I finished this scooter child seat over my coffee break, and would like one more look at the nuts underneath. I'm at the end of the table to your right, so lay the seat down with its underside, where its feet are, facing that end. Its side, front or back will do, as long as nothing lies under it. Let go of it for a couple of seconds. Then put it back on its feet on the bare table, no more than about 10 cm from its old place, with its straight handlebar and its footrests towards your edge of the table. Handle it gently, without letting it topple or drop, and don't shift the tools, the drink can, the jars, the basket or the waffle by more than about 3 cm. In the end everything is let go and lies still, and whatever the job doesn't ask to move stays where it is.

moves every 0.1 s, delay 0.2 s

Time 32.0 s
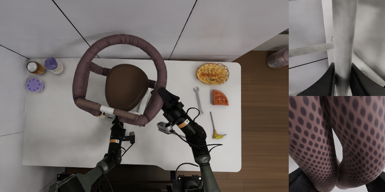C586 R508692270435477573531405497069 L467772249506546588492588454017

R510505499503500506490 L506500504503497498490
R509505499503501506490 L505501503503498498490
R509506500502501506490 L505502502502498498490
R510507500502501506490 L505503502502498498490
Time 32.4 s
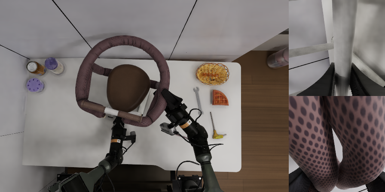C586 R511694269436474572533406496069 L467773249505545589490589456017

R509507501502501506490 L505503502502498497490
R507506501501501505490 L505502502502498497490
R506504502501501505490 L505501501501498496490
R506504502500501505490 L505501501501498496490
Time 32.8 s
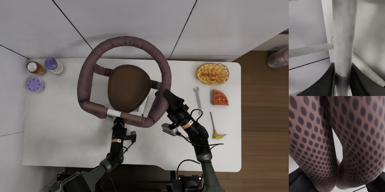C586 R512695268436472571535406495069 L467774250504544590489589457017

R506504502500501504490 L505501501501498496490
R506504502501502504490 L505501501501498496490
R506503502500502504490 L504500501501498497490
R505503503500502503490 L504499501500499497490
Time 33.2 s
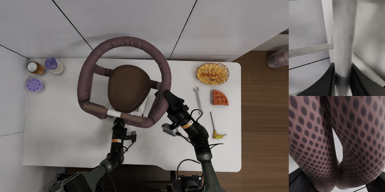C586 R512695268436471571535407494069 L468774250504543590489590457017

R504503503499501503490 L503499501500499497490
R504502502 L503499500500499497490
R503502502 L502499500500499497490
R503502502 L502499500
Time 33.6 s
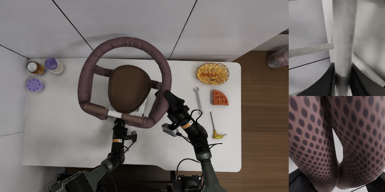C586 R512695268437469571537408492069 L468774250503543590489590457017

R503502501
R502502501
R502502501
R502502501
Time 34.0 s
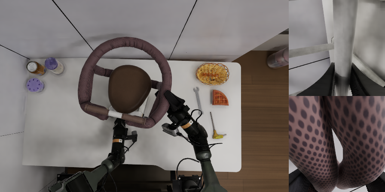C586 R512695268437468571538408492069 L468774250503543590490590457017

R502502501
R502502501
R502502501
R501502502
R501502502
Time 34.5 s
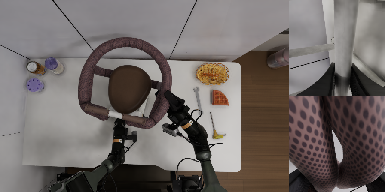C586 R513695268437468571538408492069 L469775250504543590491590457017

R501502502
R501502502
R501502501499501499533 L499499501500500500540
R501502501499501499533 L499499501500500500540
R500502501499501499526 L497501500500501503535
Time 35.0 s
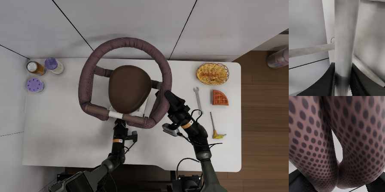C586 R513695268437467571540409493075 L469774250504543590495590457026

R491506498500499495506 L493509496498502508515
R489506497500498494500 L493513495497502508500
R490506497500498494500 L493512495497502507500
R491505497500498495500 L495511496497501505500
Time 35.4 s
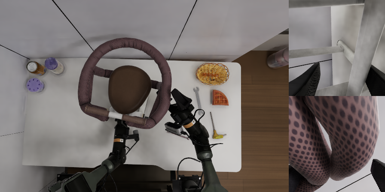C586 R516694270441466573543410492099 L471771251505541591497591460061

R493503497501499497500 L497509497498501503500
R500504492499500498500 L499505491
R507506487498501498500 L499502484
R515511482496502498500 L499498478
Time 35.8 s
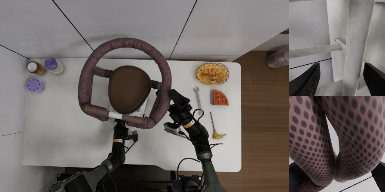C586 R515694269439468572539408492099 L469773250504542591492591458061

R518515482494502497500 L500493476
R519514484494502498500 L500489478
R513511490495502499500 L500489486501498498500
R511511491496502500500 L500490489501498498500
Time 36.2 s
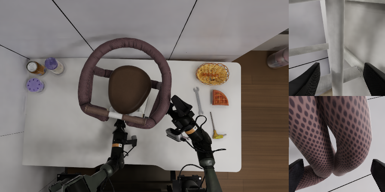C586 R518696263439472574535407494099 L468774243505544590489590457061

R511511492496502500500 L500491490501498498500
R511511492496502500500 L500492489
R510509493496501500500 L500492490
R509508493496501501500 L500492491
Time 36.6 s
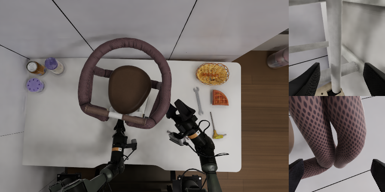C586 R521698260440474576534406495099 L468773239504544590490590456061

R509508493496501501500 L500491492
R508509493496501501500 L500491492
R508509495496501501500 L500492493
R506508497497501501500 L500493495
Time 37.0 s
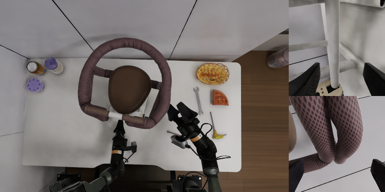C586 R523698257441476577533406496099 L468772237504544590491590457061

R504506498497500501500 L500494498
R503506499 L500494499
R503505499497500502500 L501494499
R503505499498501502500 L500494499
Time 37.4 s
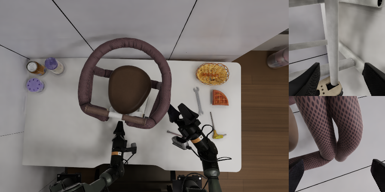C586 R524699257441477577533406497099 L468772236504544590491590456061

R503505500 L501495499
R503504500 L500497500
R503501500
hold
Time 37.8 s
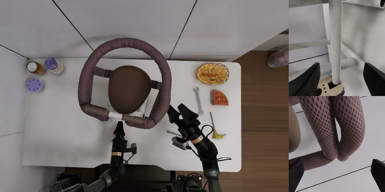C586 R524700256441478578533406498099 L468770235504543590492590458061

hold
hold
hold
hold
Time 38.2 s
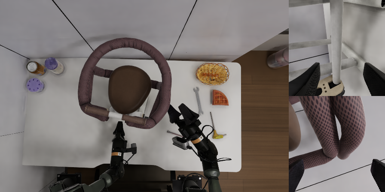C586 R525700256442477578534406498099 L468770235504543590492590457061

hold
hold
hold
hold
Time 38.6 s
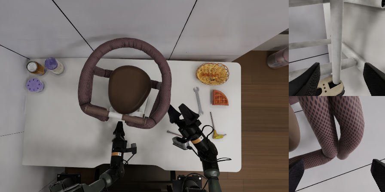C586 R525700256442477578534406498099 L468770235504543590492590457061

hold
hold
hold
hold
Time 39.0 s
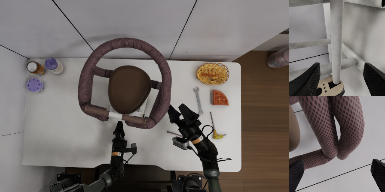C586 R525700256442477578534406498099 L468770235504543590492590457061

hold
hold
hold
hold
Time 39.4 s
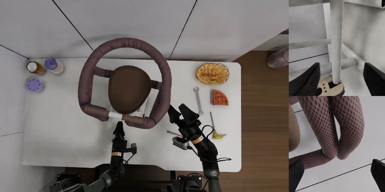C586 R525700256442477578534406498099 L468770235504543590492590457061

done
